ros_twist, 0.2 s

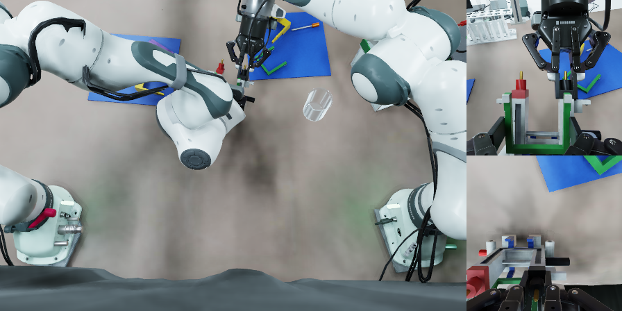R 395 -32 112, -73 19 -66, -25 -97 0, 21. L 346 21 119, 79 -17 -59, -24 -97 -3, 77. Camera -172 1 1146, 29 0 -96, 1 -100 1

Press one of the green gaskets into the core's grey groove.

right_twist: {linear: {x: 0.000, y: 0.000, z: 0.000}, angular: {x: 0.00, y: 0.00, z: 0.00}}
right_gripper: {position: 0.000}
left_twist: {linear: {x: -0.016, y: 0.005, z: -0.022}, angular: {x: 0.00, y: -0.02, z: 0.01}}
left_gripper: {position: 0.037}
